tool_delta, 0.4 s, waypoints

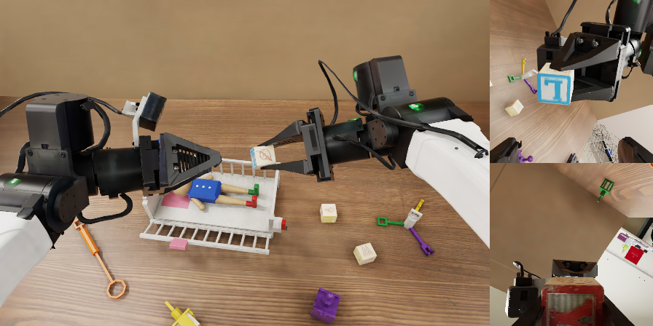R 19 423 333, -95 31 5, 12 50 -86, 29. L -68 395 303, 94 22 26, 31 -86 -40, 54. Camera 703, -3 80 61, 100 4 0

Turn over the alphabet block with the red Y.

R481509501498492511488 L494497506497496496499
